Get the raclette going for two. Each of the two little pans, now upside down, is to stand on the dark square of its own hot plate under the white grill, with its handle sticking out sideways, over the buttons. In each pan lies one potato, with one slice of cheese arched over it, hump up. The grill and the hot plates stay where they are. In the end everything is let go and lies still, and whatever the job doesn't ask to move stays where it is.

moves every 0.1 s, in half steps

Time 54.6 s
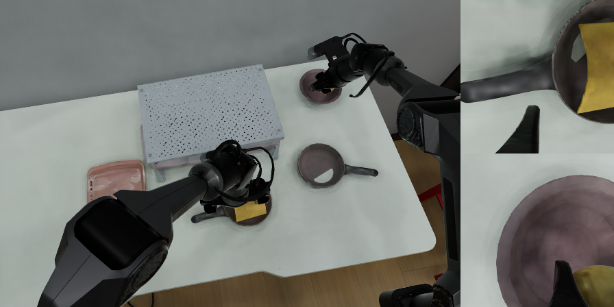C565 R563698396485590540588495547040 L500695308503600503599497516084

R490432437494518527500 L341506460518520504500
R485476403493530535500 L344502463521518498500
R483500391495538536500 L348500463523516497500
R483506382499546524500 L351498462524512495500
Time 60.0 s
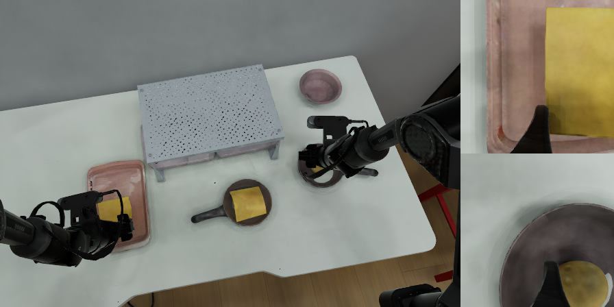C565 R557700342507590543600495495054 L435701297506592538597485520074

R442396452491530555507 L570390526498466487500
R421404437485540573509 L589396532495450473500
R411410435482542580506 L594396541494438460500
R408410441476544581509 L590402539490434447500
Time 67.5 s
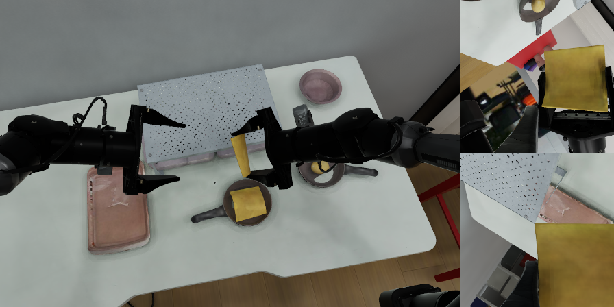C565 R509654321434572521533554422075 L478642316582554518518447583084

R636572505563490429500 L497566483547574528495
R630574522556486424500 L497566483547574528492
R628576532551484420500 L500568482547574528494
R621574549545482417500 L499568484547576528492
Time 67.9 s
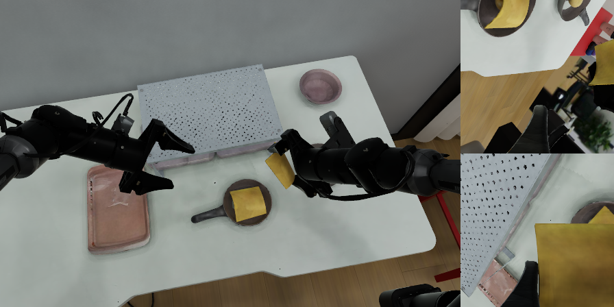C565 R529665323463584540561554442075 L479653313577564500554434552074

R617578558540478414500 L497568483547576528495
R613588568530476410500 L497568483547576530492
R610592571522478409500 L497568485547574530494
R599592577515482415500 L496570489549574528493
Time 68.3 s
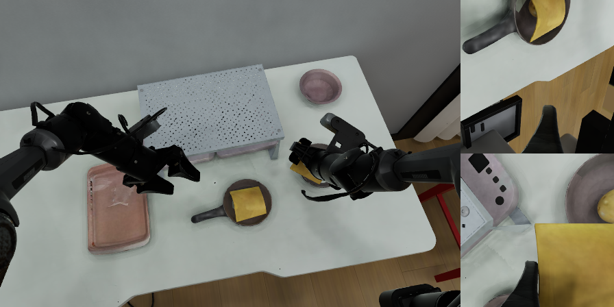C565 R546681331499587550588525459075 L479663308564575487576436507065

R590588579512482421500 L493570494549572528495
R571566563508488440500 L493570496551572529492
R552546545506492458500 L493570496551572529494
R529520530505496476500 L493572494549574530492
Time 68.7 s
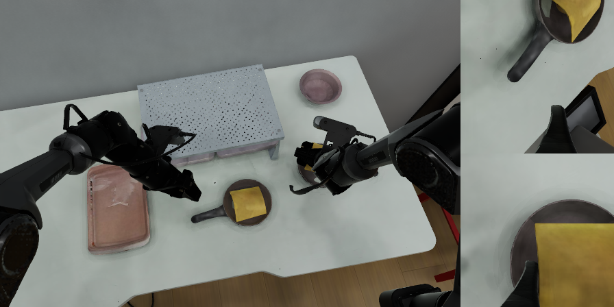C565 R556693338521583552594497467075 L479673306547587487577452459055

R514506521504498489500 L493574493547574530495
R505498517505500495500 L493574493547574530493
R505496513505502497500 L493572493549572530495
R505496513505502497500 L493568494547568528493
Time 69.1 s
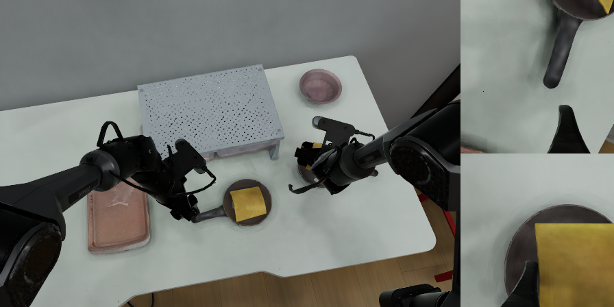C565 R557694339523582553595495468075 L479684303529595493558477422046

R504496513 L494564499544566525495
R504498511 L495548503535550519500
R503498507 L495534505526536513500
L497520505515520507500
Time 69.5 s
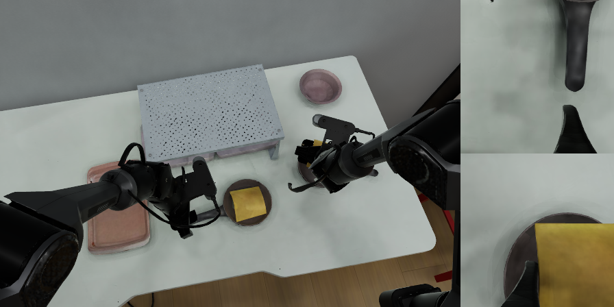C565 R557694341524581554594494467075 L478691302520598504536496407043

L497512505507510504500
L497508505504504503500
L497508504
L497508504
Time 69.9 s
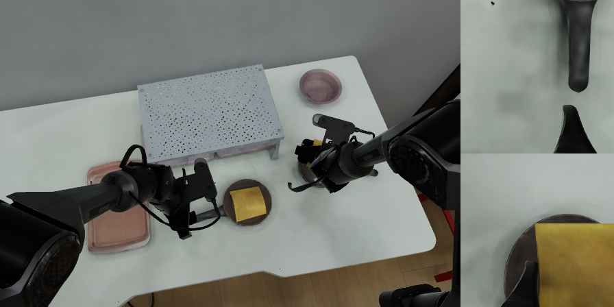C565 R557694341524581554594494467075 L478691302520598505533498406043

L497506504
L497504504
hold
hold
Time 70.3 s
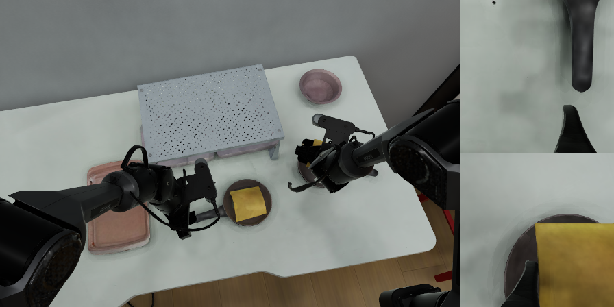C565 R557694341524581554594494467075 L478692303519598505532499405043

hold
hold
hold
R500512498500498500500
R500522498500494500500
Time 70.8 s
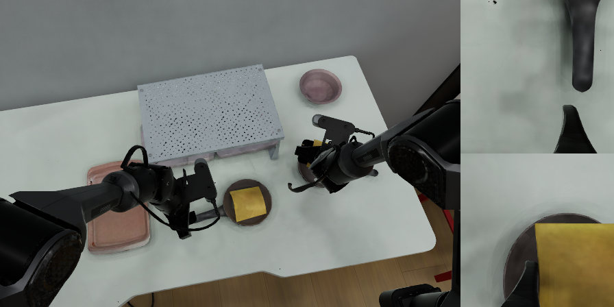C565 R557695341524581554594494468075 L478692303519598505533499406043

R500544498498492500500
R500560498498490502500
R498562498498492502500
R496552501
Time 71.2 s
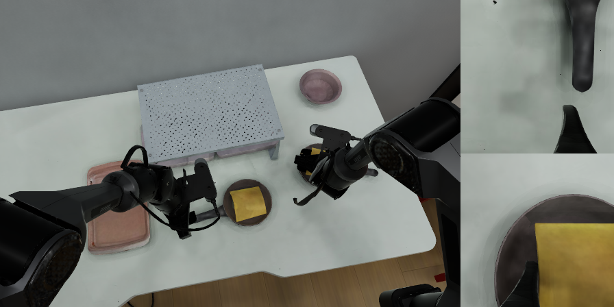C565 R558704340522582553596493472075 L478692303519598505533499406043

R495534505
R497520505
R497510504
R498506502
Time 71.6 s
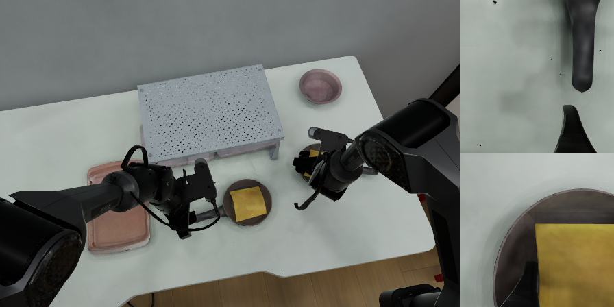C565 R558707340521581554596494472075 L478692303519598505533499406043

R496504499
R496504499
R496504499
R496504499
R496504499500498500514
R496502499500498500509
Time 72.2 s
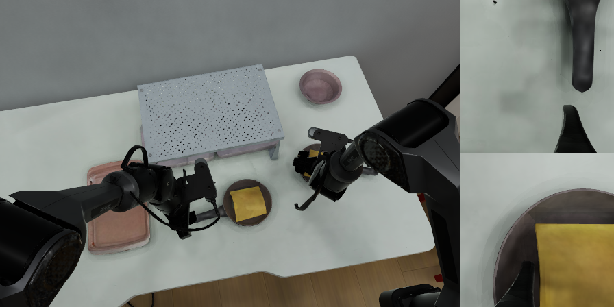C565 R558707340521581554596493472082 L478692303519598505533499406043

hold
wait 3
R500482498
R502468498
R509432496498506508500
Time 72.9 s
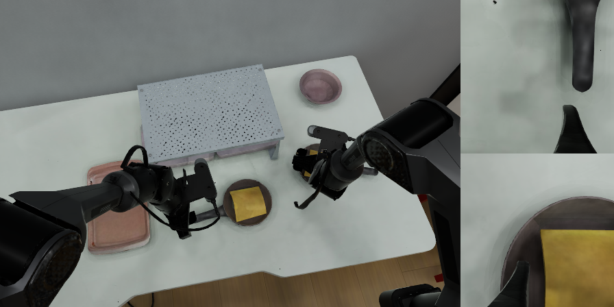C565 R557704342520581555596495473084 L478692303519598505533499406043

R518404489493512513500
R540428482487532532495
R562466474480548547495
R571494469478560557491
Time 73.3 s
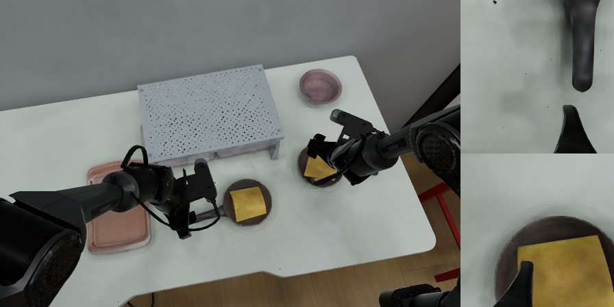C565 R564693341515587547589509455079 L478692303519598505533499406043

R569502469476564560491
R565500470476564558491
R561498471476564558491
R561496471476566556491
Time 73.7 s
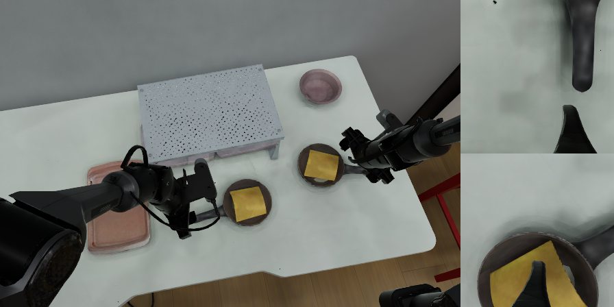C565 R576693338501594533560526424065 L478692303519598505533499406043

R559496471476568556491
R559494471474570556491
R560492473472568556491
R557488481473562552491
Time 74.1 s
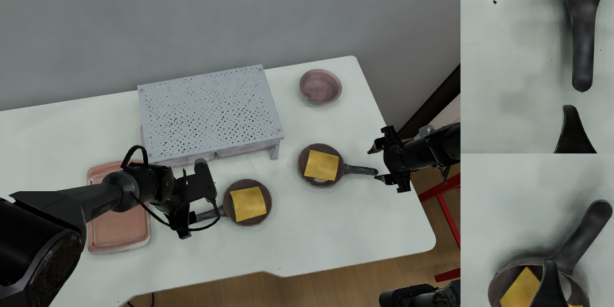C565 R589693335484596523515526405052 L478692303519598505533499406043

R555490482474558548491
R538494483478544538491
R524498484482530529494
R508500489491516516500
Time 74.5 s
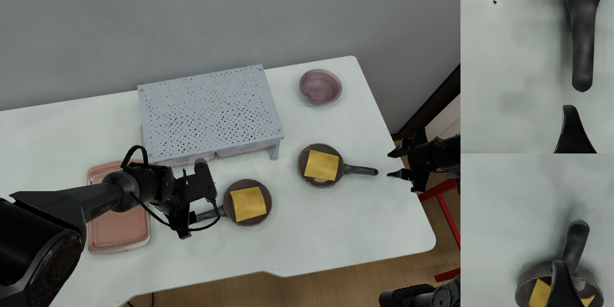C565 R597692333472594519486516402042 L478692303519598505533499406043

R500500492494506509500
R495500495497500505500
R495500495
R495500495
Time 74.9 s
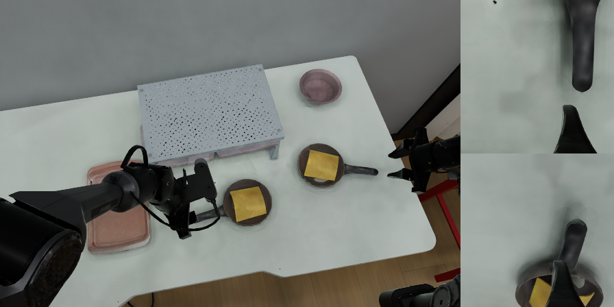C565 R597692333470594519485515402042 L478692303519598505533499406043

R495500495
R496500497
hold
hold
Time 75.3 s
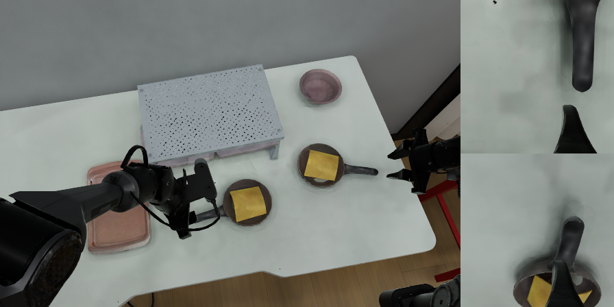C565 R596693332469593518485514402042 L478692303519598505533499406043

hold
hold
R495512503 L504514501
R489526506 L506528501
R479552514498500498500 L513560505
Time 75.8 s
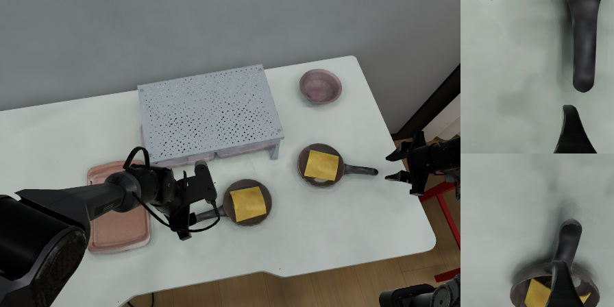C565 R596695332468593517485512402042 L477695302518598504533498406043

R471574525499500496500 L523582509
R471574525 L526582511
R475568522 L524570511
R486548518 L520546512
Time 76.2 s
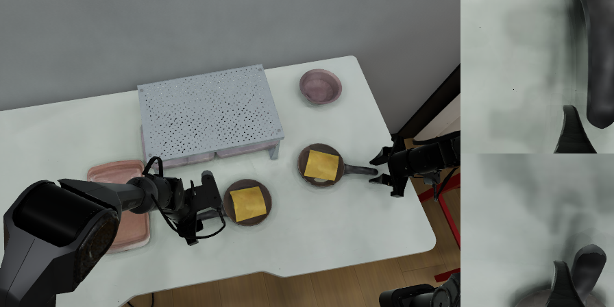C565 R591707334468594515486511402042 L480709302518598504533497406043

R491532515 L516530511
R496516509 L512514511
R499508506 L511504508
R501504504 L509500508
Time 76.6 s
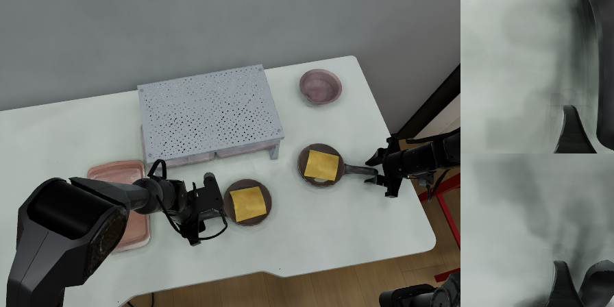C565 R590710335469594516485512402042 L481712303518598504533498406043

R501502504 L507498507
R501500504 L507498506
R501500504 L507498506
R502500502501500496460 L507498506502500498460
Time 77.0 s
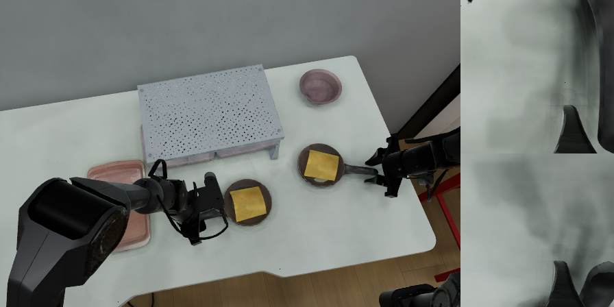C565 R590710335469594516485512402035 L481712303518598505533498406036

R502500502500500498460 L504498503502500498460
R502500502500500498473 L502500502500500500472
R500500500500500500482 L500500500500500500481
R500500500500500500482 L500500500500500500481
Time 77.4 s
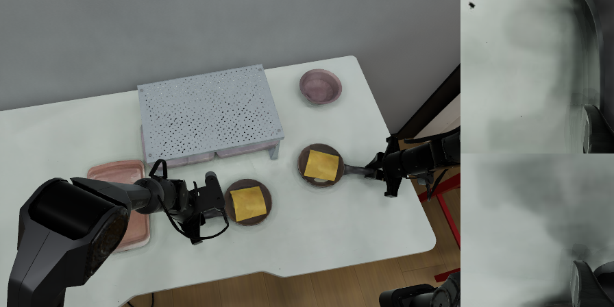C565 R590710336470594516486512402019 L482712304519598505533499406019

R500500500500500500482 L500498500500500500481
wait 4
R500488500 L500486500
R500474500 L498472500
R499458524500498500490 L464456495
R497446546500494500490 L431446490
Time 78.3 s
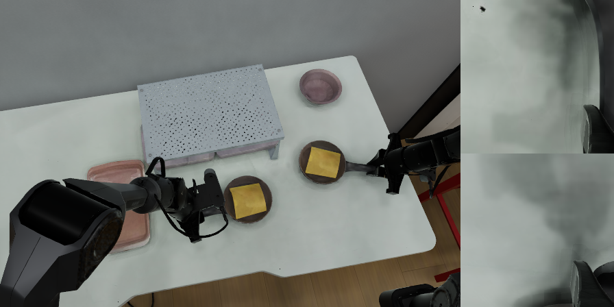C565 R591707338471594516485513402019 L480707304519598507533500406019

R496442579500488500490 L393454483498504502490
R496442599500484502490 L371464482
R481444604500476502490 L364474477500504502490
R464450597496470501490 L365478473
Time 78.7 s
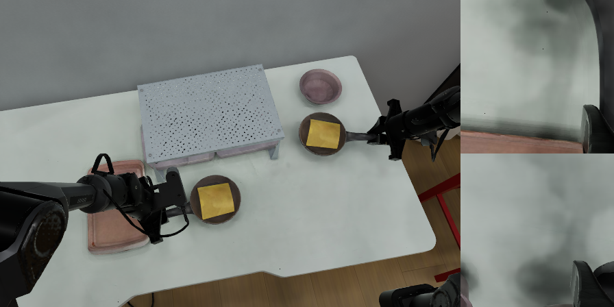C565 R589698357470594517494516402019 L459702302518598506532500405019

R445470589494470501490 L366480469500506500490
R438486587492472500490 L367480471
R435496581494478499490 L366480475
R434498572494480499490 L366480475498502500490
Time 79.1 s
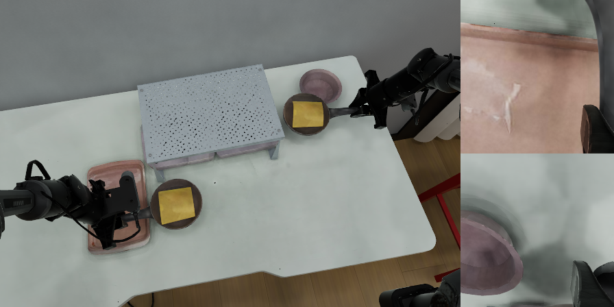C565 R579696374467594512509516402019 L437699299518598507531501405019

R449496549494486499490 L369482490
R463494531494488499490 L369482502498502502490
R484496509494494499490 L379486535
R498496500 L387490557
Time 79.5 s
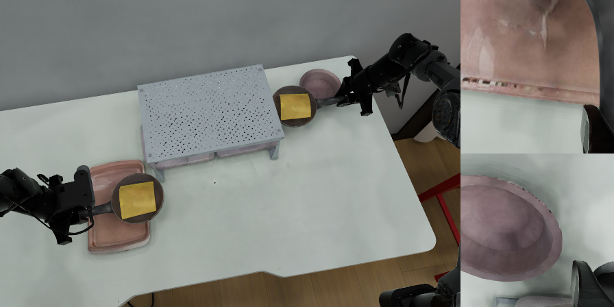C565 R572695380467594509515515402019 L416696303517598508532502405019

R505498495 L410498580
R505498495 L428504594496504497490
R505498495 L454506605496504497490
R505498495 L469506612496504497490
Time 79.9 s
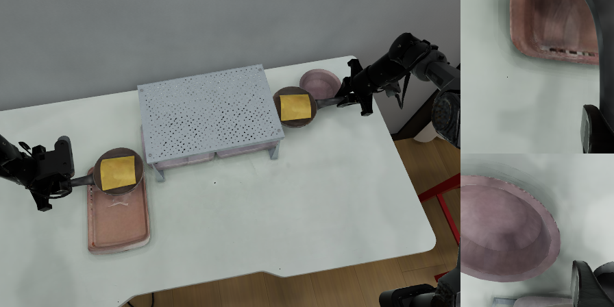C565 R572696380467594508516514402019 L404697321518598509529504404019

R505498497 L486502609
R502498498 L501498608494502499490
L509496579494502499490
L510496553
